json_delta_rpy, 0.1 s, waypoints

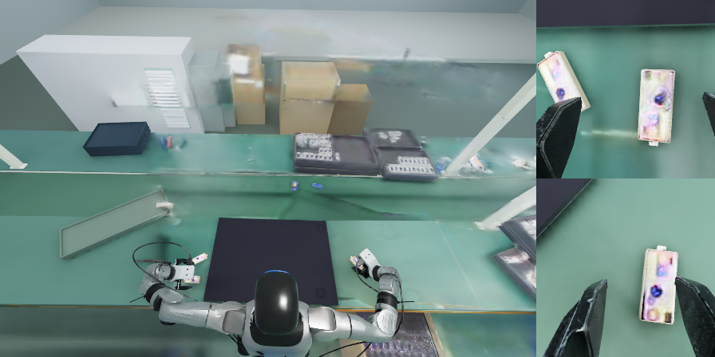R 245 -360 37, 52 38 -77, 62 -79 2, 46. L 174 354 41, 19 -46 -87, -98 -5 -19, 81. Camera -100 32 1033, 64 1 -77, 3 -100 1

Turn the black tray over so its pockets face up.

{"right": {"position": {"x": -12.5, "y": 51.5, "z": 12.4}, "rotation": {"roll": 0.5, "pitch": 0.4, "yaw": 6.3}, "grip": 0.55}, "left": {"position": {"x": 27.7, "y": -11.8, "z": 24.2}, "rotation": {"roll": -8.7, "pitch": -19.1, "yaw": 5.5}, "grip": 1.00}}
